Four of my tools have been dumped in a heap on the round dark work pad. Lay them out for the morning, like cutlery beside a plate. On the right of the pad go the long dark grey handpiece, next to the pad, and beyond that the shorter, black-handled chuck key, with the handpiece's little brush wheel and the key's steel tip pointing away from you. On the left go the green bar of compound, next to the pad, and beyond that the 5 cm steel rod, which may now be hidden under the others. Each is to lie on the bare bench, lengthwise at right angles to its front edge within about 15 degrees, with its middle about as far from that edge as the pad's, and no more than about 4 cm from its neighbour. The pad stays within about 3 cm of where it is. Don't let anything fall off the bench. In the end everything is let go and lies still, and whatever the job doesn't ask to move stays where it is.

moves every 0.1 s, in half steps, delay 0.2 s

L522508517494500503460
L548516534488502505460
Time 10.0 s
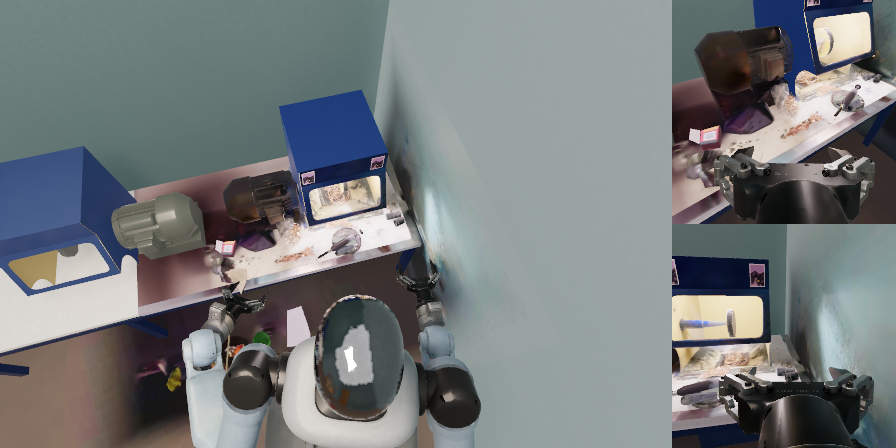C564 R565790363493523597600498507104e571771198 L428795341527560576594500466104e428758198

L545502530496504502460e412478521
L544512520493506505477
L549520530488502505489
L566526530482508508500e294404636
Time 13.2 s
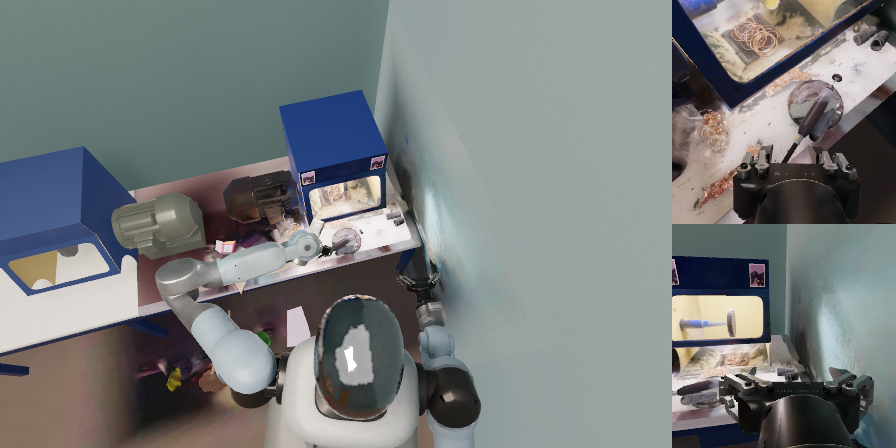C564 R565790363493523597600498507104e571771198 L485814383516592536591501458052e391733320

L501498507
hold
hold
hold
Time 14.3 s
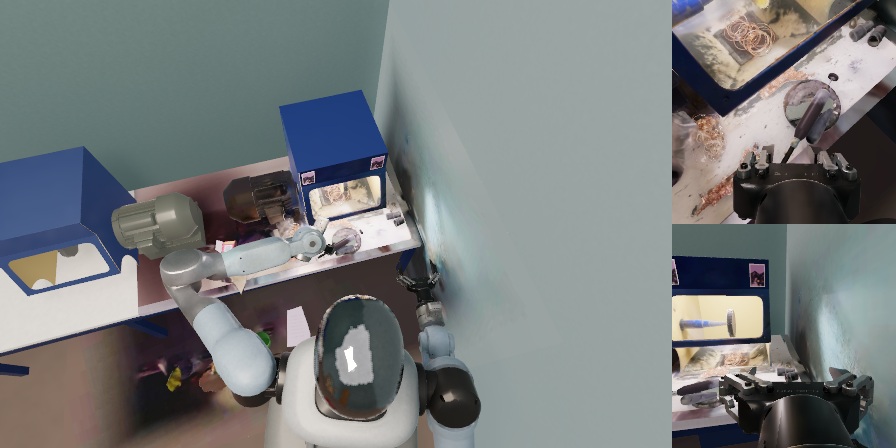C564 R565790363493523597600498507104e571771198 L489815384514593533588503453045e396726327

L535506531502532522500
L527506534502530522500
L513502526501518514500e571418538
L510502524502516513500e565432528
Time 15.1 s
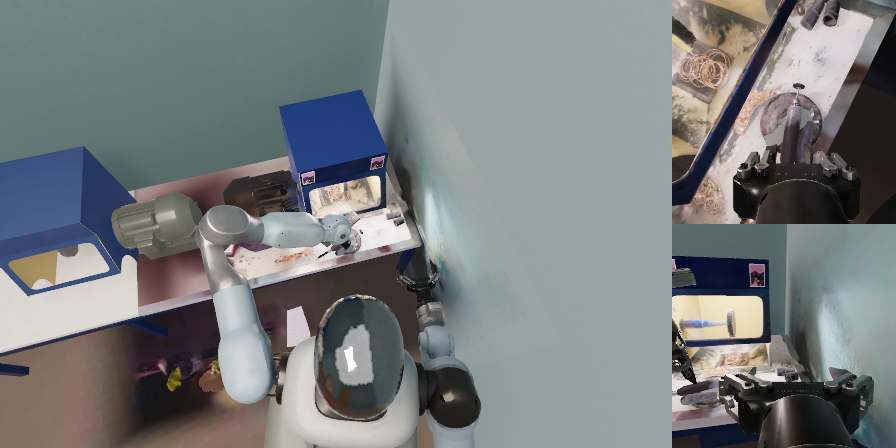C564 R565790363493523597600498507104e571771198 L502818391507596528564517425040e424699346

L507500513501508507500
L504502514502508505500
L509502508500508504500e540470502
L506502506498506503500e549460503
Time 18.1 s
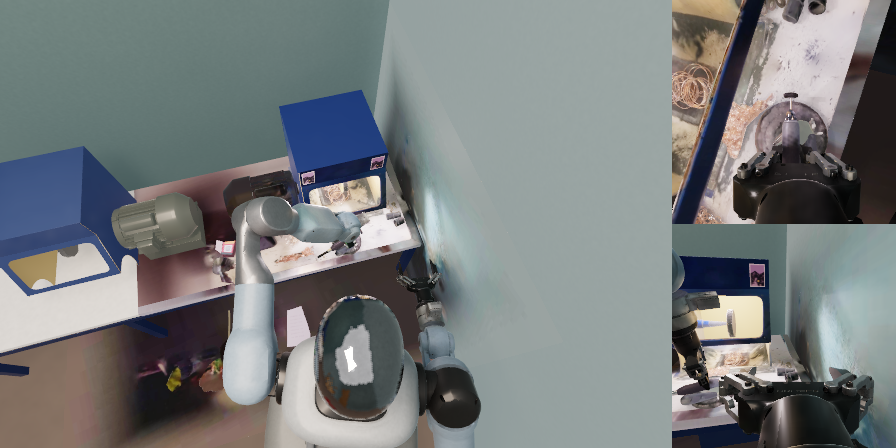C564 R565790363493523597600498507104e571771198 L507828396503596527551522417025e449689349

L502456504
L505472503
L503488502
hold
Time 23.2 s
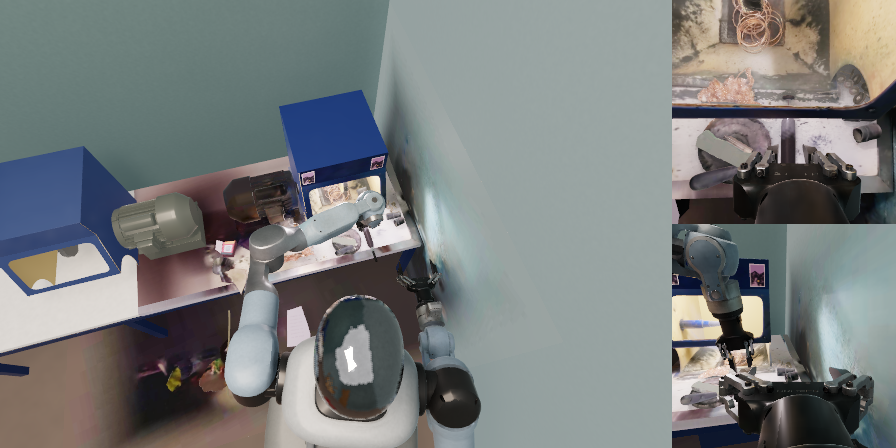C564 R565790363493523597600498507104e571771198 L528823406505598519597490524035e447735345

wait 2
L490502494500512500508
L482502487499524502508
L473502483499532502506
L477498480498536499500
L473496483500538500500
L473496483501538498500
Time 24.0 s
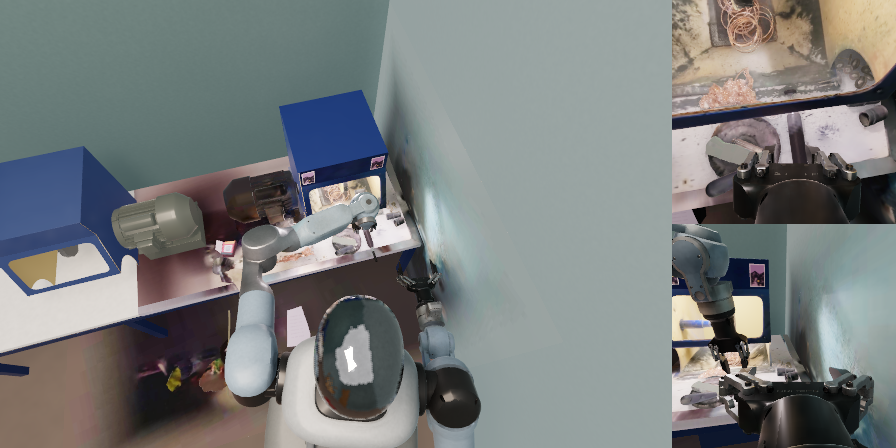C564 R565790363493523597600498507104e571771198 L525823403507598517599491510043e443735345

L475498479501538498500
L472498480500538500500
L476498477501538498500
L476496482501536498500e472400516
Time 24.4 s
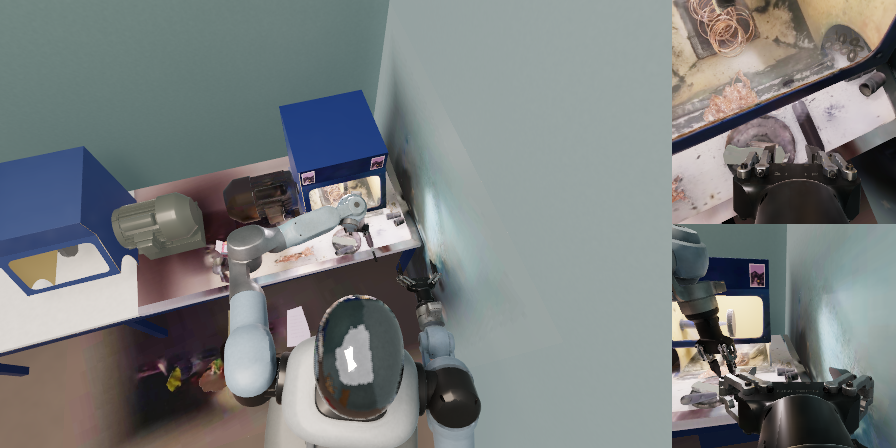C564 R565790363493523597600498507104e571771198 L519823399513598514597490479043e433730345

L470498481503538499500e491360525
L459494491508538502500
L455498486505538503500
L464500478502538501500e505412503
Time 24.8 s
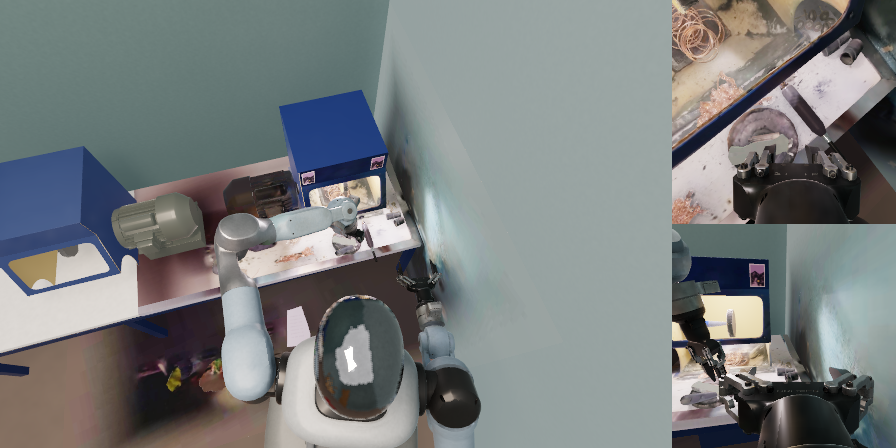C564 R565790363493523597600498507104e571771198 L515823394519598511588488453043e428715347

L463496484504538500500
L466498483505536498500
L477500487501520498500
L485500487501516498500e512460500
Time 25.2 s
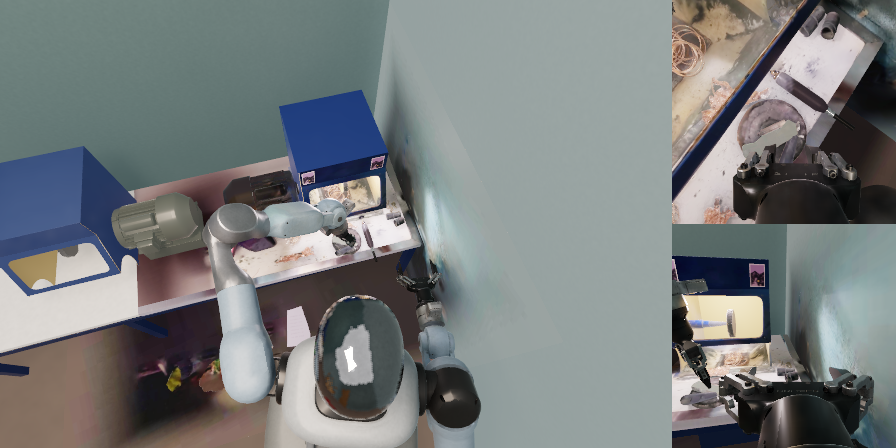C564 R565790363493523597600498507104e571771198 L509823391523597508571489431043e427700347

L485498489503520499500e518450501
L478498490503522502500
L485498494503514499500
L490498494501510498500e516468500
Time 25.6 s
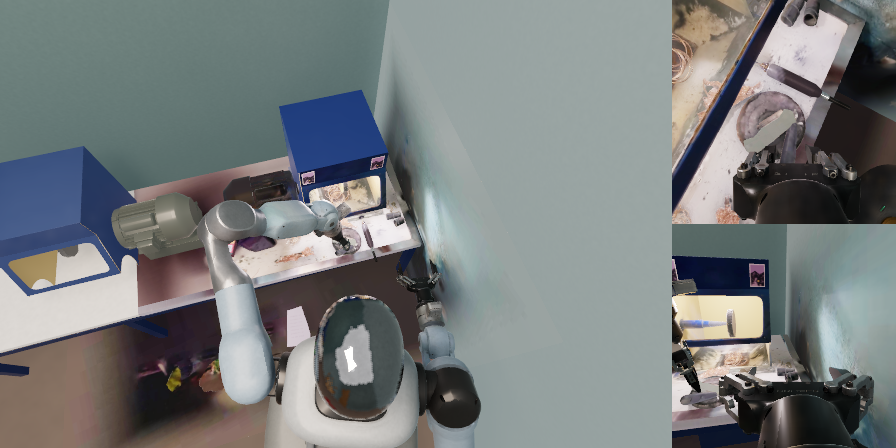C564 R565790363493523597600498507104e571771198 L505823388525597506560489421043e427694346

L490498494501512498500e527460501
L489498496502514501500
L486500497502512501500
L490498494503512499500
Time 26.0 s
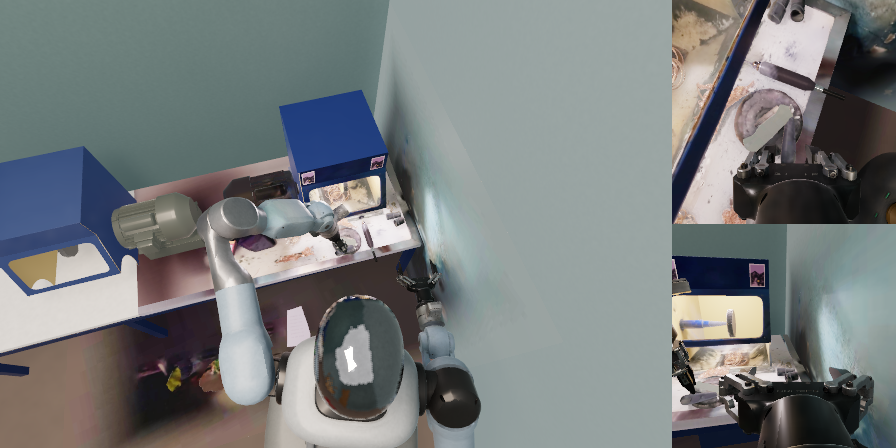C564 R565790363493523597600498507104e571771198 L504823387527596505554489416043e429689346

L493498496501506498500e516476500
L497498498e519478499
L496498502
hold
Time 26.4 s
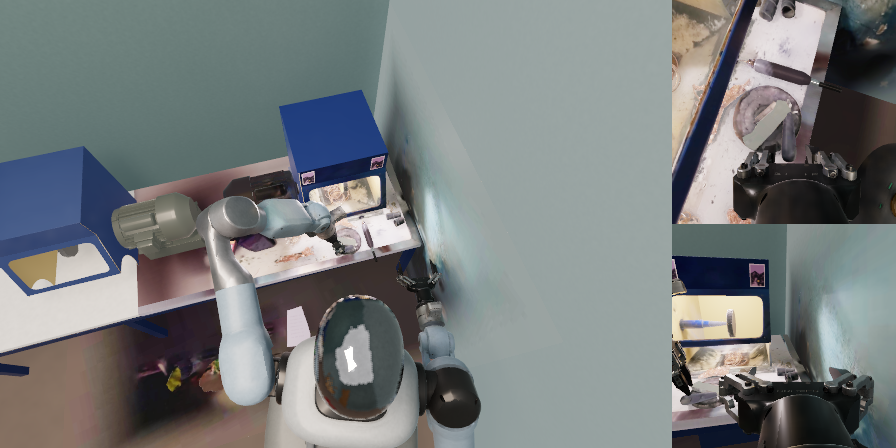C564 R565790363493523597600498507104e571771198 L502823385528596504548490413043e430687346

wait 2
L506512501500498500500
L511528501
L510536499
L507532499
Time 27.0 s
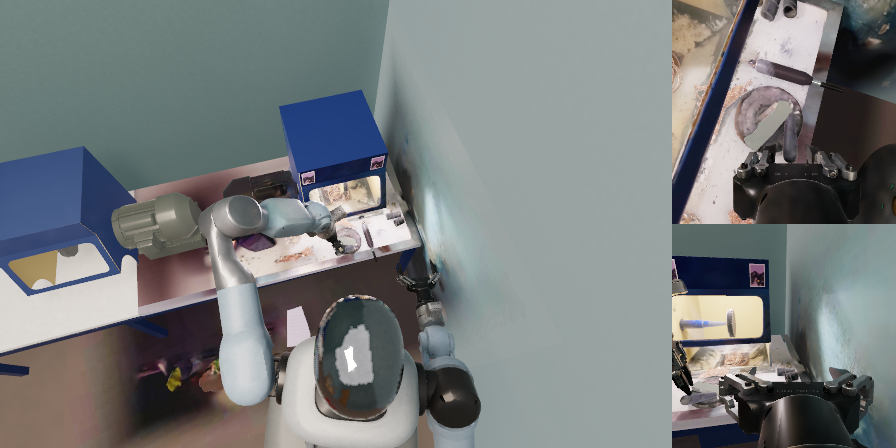C564 R565790363493523597600498507104e571771198 L502825386528596504548490413043e432686346

L506522501e519508506
L504518500e520504505
L500514500
L500512500
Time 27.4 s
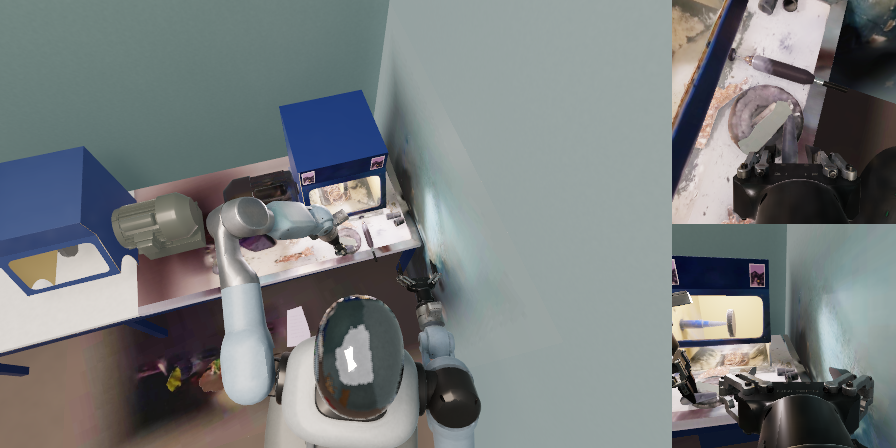C564 R565790363493523597600498507104e571771198 L504830386528596504548490413043e435690348

L502508497500498500460
L502504497500498500460
L501502498500500500469
L501502498500500500478
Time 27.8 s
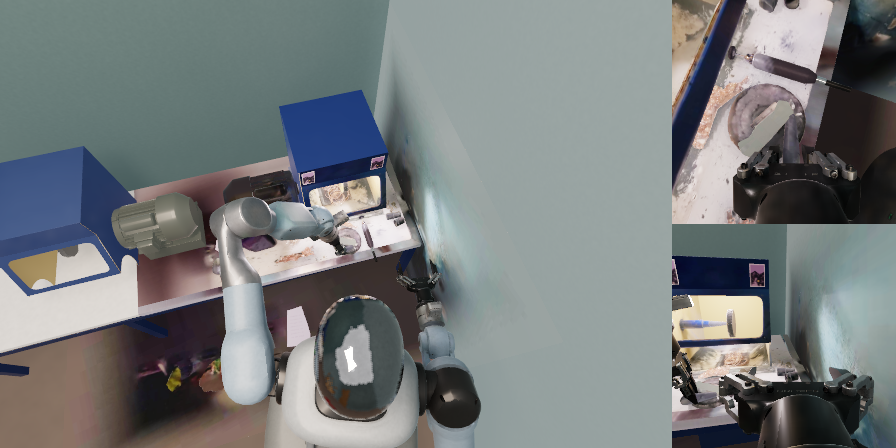C564 R565790363493523597600498507104e571771198 L504831386528596505549490413032e436691348

L501502498500500500478
L501502498500500500478
L501490498
L501478498
L500458500
L501448503
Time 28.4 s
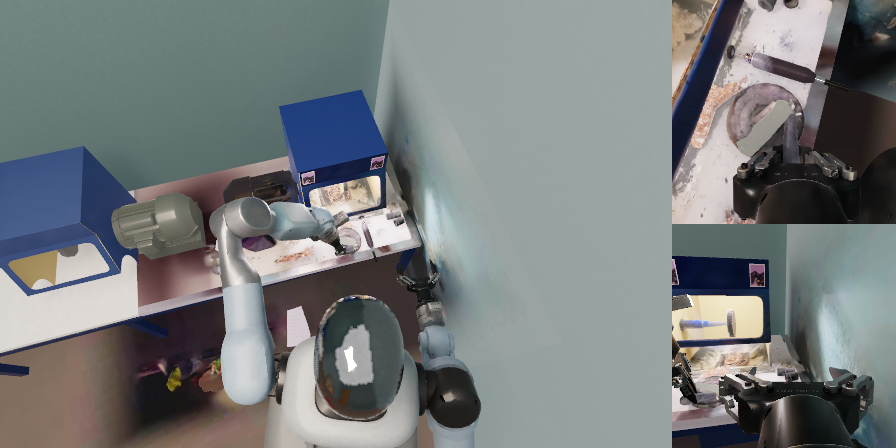C564 R565790363493523597600498507104e571771198 L504831386527596505549490413023e436690348

L502464504
L503486502
hold
hold
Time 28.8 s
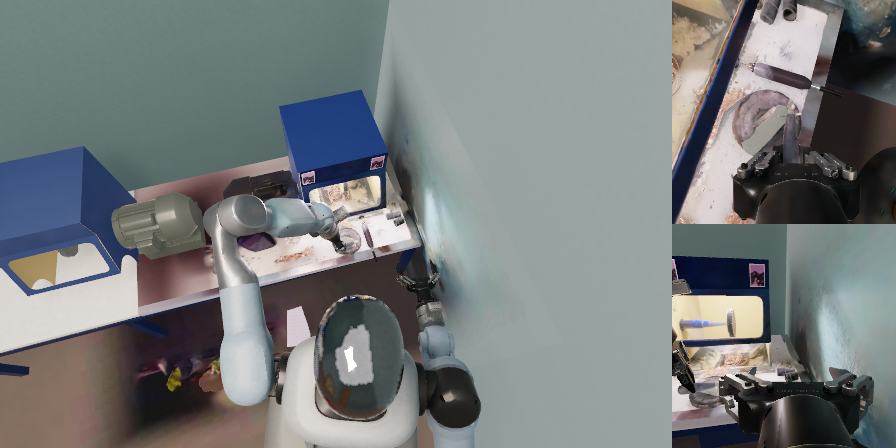C564 R565790363493523597600498507104e571771198 L504824386527596505549491413023e434685346

L501498498489466499490
L501498498480434498490
L500502500479424497490
L501502498477424496490
L509502505488452498490
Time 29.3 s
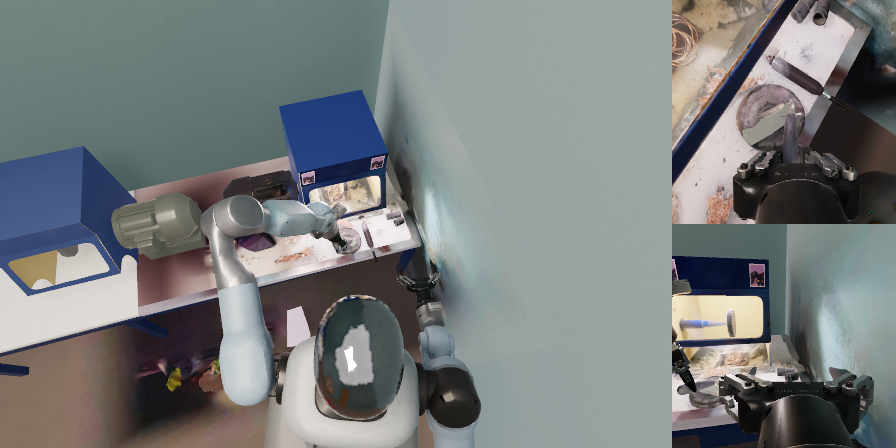C564 R565790363493523597600498507104e571771198 L504823386527596505574483434023e432687346

L518500513499478502490
L539500520502478504490
L556502527504470505490e516544512
L566502530505466503490e514562512
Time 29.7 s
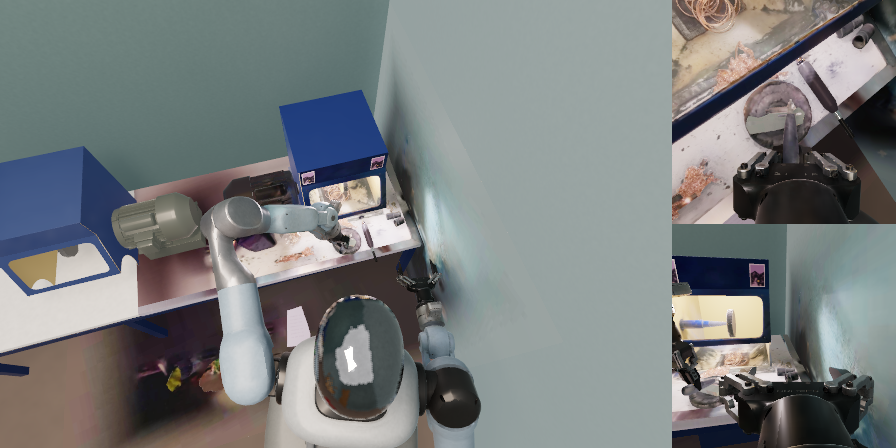C564 R565790363493523597600498507104e571771198 L506824387525597506591479463023e432690347

L570504526503464499490
L569502528504464500490
L567502531506464501490e524586507
L569506528505464498490
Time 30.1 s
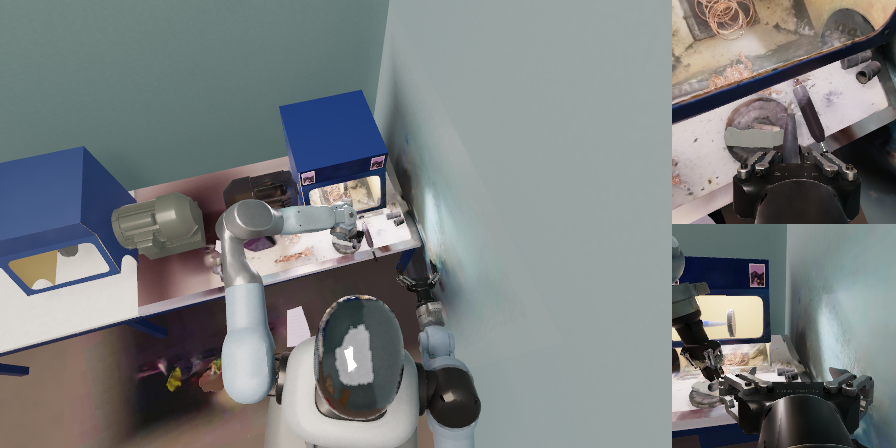C564 R565790363493523597600498507104e571771198 L518824393520597516597482486023e438699349

L572506527505464496490
L565506528506466497490e549572498
L560512527506466497490e550574494
L545532514504474498490
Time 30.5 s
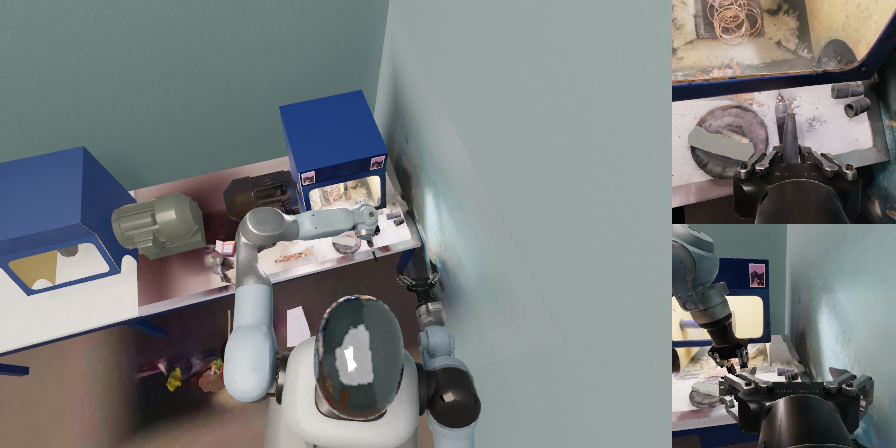C564 R565790363493523597600498507104e571771198 L531824400515596525598482511023e445713350

L529546510501484498490
L507546508500492500490e512566484
L500540504e498570483
L499530493
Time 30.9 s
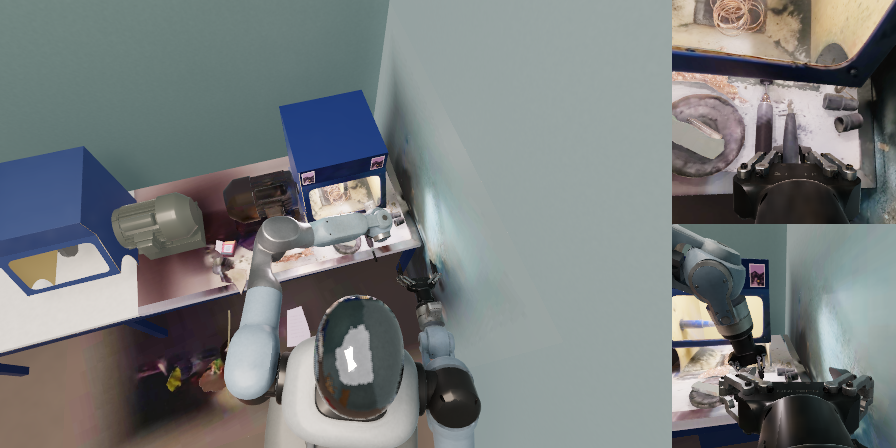C564 R565790363493523597600498507104e571771198 L540829403512595530595480525023e453723349

L498516496
L499504502500500500514
L500502500500500500512e495520493
L500502500500500500510e495520493
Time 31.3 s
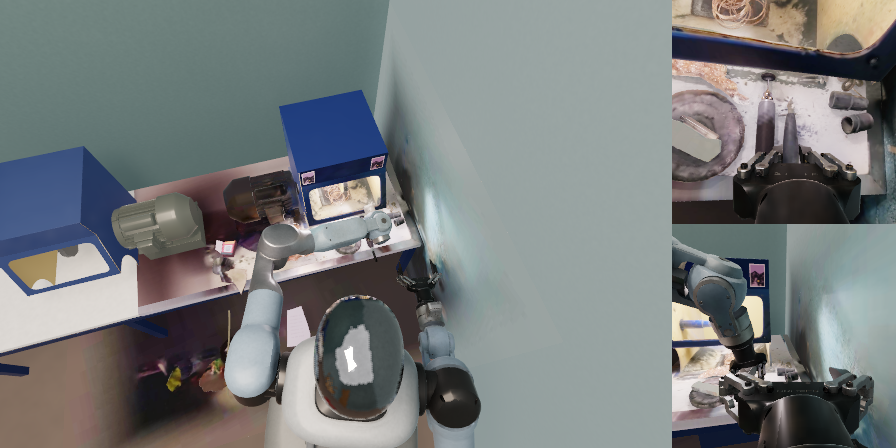C564 R565790363493523597600498507104e571771198 L539834403512595530594480526023e453732346

L500504496
hold
hold
hold
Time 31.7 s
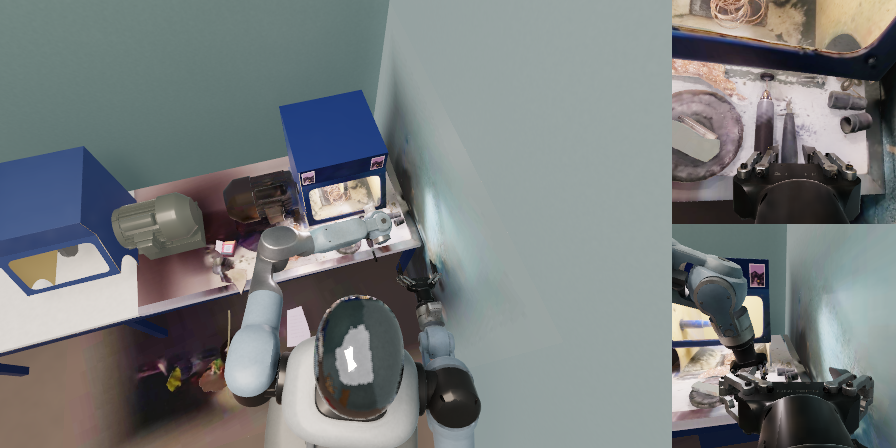C564 R565790363493523597600498507104e571771198 L540834403512595530594480526034e453735346

L494486494
L493468489
L496452491e474510497
L499446493e476516493
L506472490
L506490494
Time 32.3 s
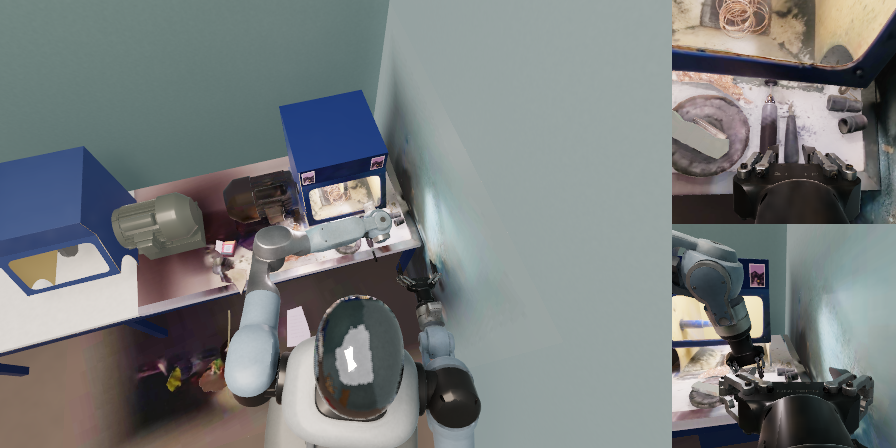C564 R565790363493523597600498507104e571771198 L538828402511595530595481526034e450734346

hold
hold
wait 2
L492502498502512505516
L486500497502524508516
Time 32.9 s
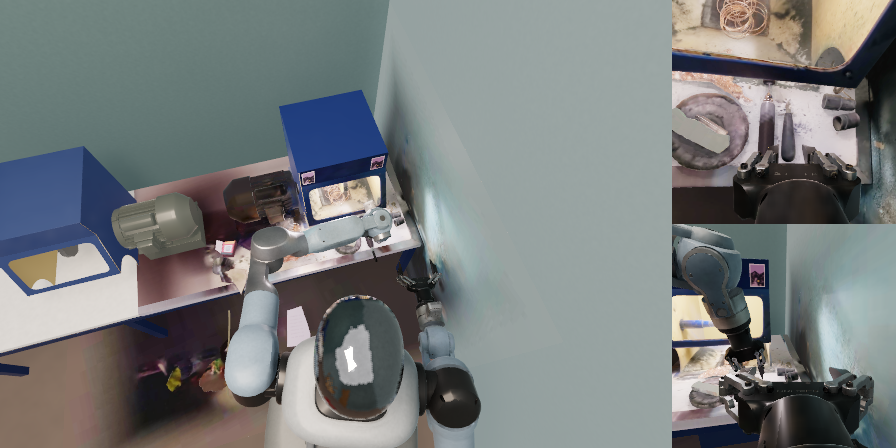C564 R565790363493523597600498507104e571771198 L539825401512595530594480526034e448735345

L478498499503532511512
L478494502505536512500e481492501
L479496500504536514500e484494500
L480498495502536513500
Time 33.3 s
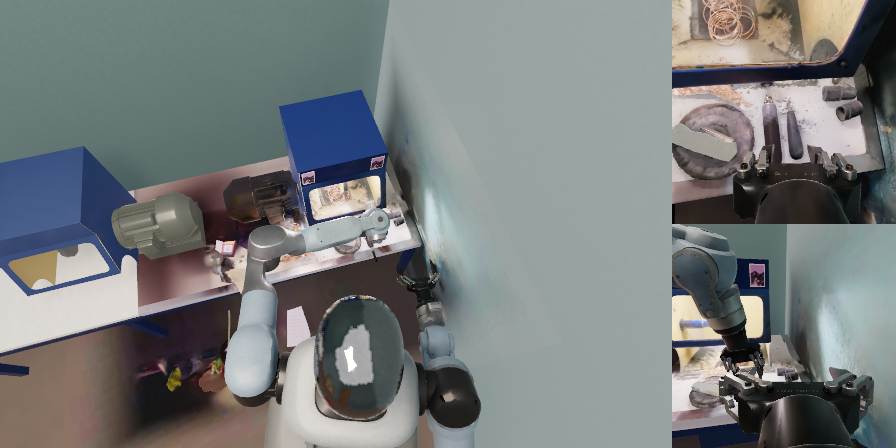C564 R565790363493523597600498507104e571771198 L536826400511595529598485511049e446734346

L479498497502536513500
L477496501503536511500
L478496499503536511500
L476496498504536514500
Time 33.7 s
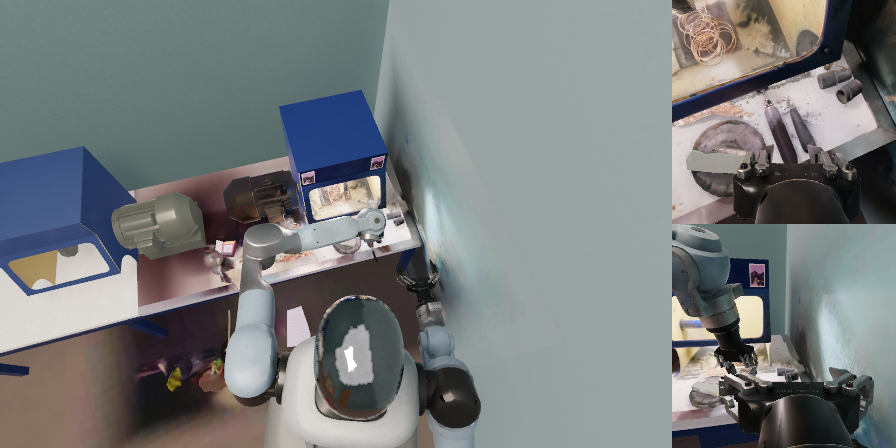C564 R565790363493523597600498507104e571771198 L532825399510596528598495481050e443731346

L479494497502538513500
L479496497502538513500
L474496501503536511500
L479498497503536511500e507418516
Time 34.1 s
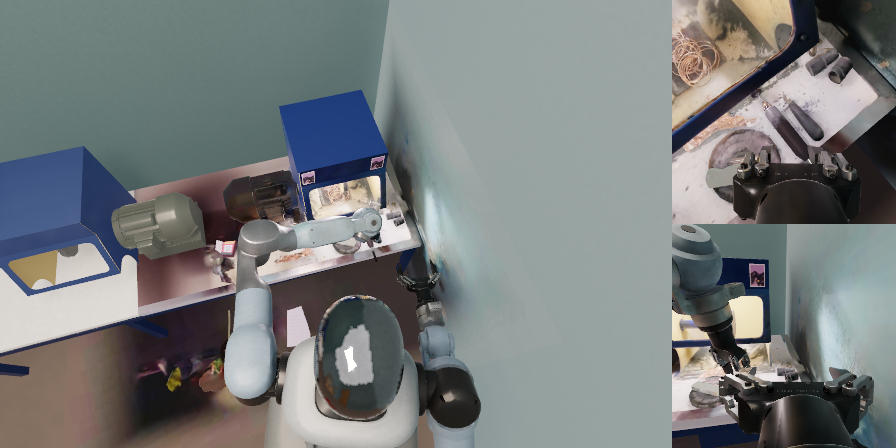C564 R565790363493523597600498507104e571771198 L528825398509596527589504455050e441725348

L475496500502536513500e526384519
L469492506505538516500
L467492506504538514500
L470496499502538513500e534416501
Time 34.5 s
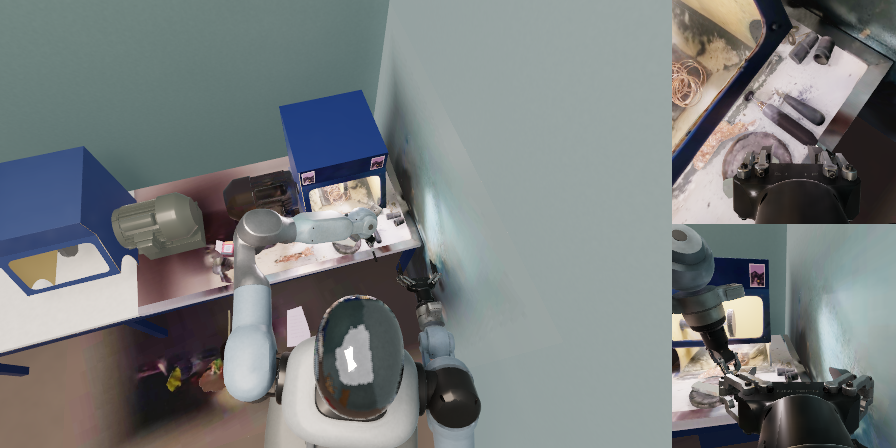C564 R565790363493523597600498507104e571771198 L524825397509596525574510433050e443711350

L469494501504536514500e533428498
L472494500504536514500
L473496499502538513500
L474498497500538512500
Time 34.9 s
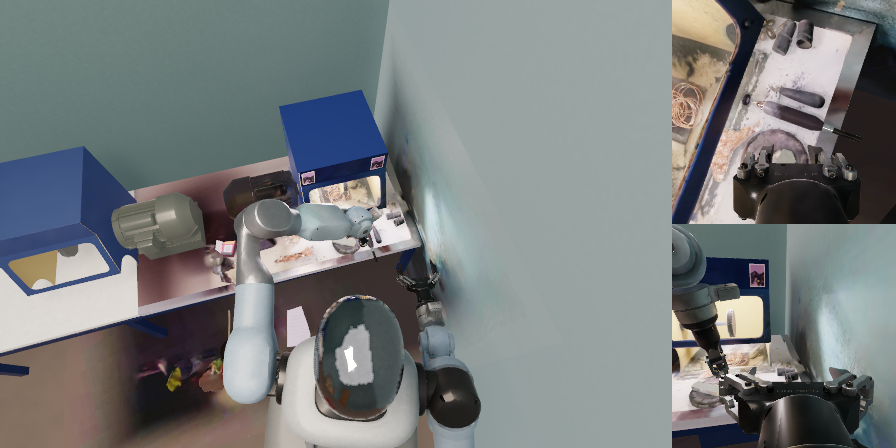C564 R565790363493523597600498507104e571771198 L520824397508597524552517416050e448697350

L474498497500536512500e527456492
L476496498500536512500e532454493
L474494501502538513500
L472496500500534512500
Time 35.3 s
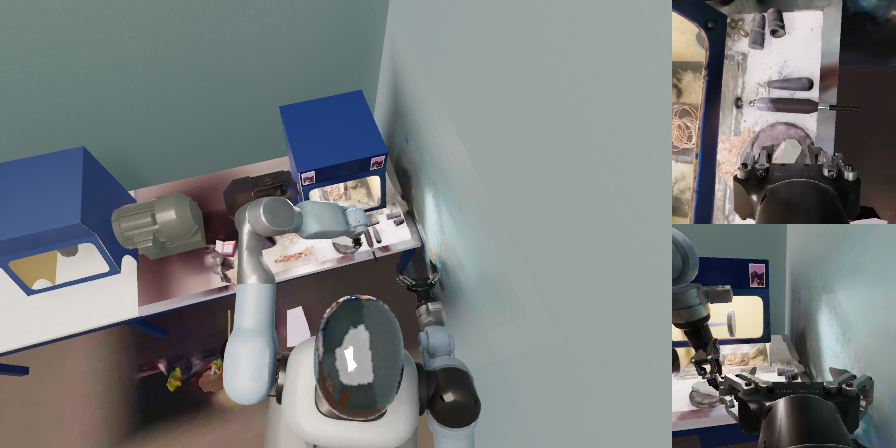C564 R565790363493523597600498507104e571771198 L516824396507597523525520405050e451690349

L483498497501520507500
L487496499502518505500
L488498498500522504500
L485498498499520506500
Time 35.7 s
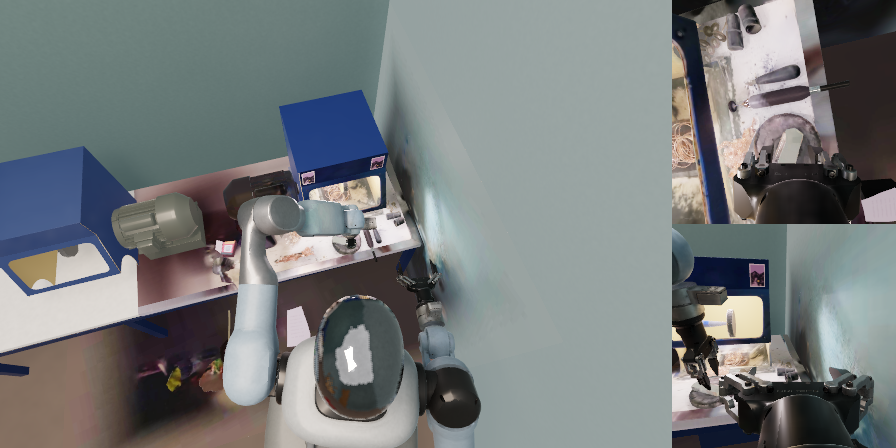C564 R565790363493523597600498507104e571771198 L512824395505597522504522403050e454685348

L487496502502514505500
L488496500502514505500
L488498498499518506500e488500500
L487498499499520506500e484502500
